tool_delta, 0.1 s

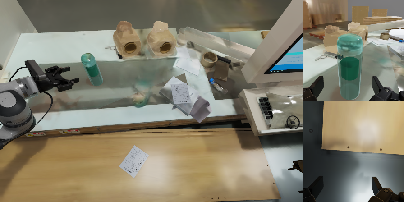R 676 814 68, -10 99 -1, -9 0 100, 88. L -360 633 520, 72 30 63, 66 -1 -75, 88. Camera 893, 2 86 51, 100 -3 0

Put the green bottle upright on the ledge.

done
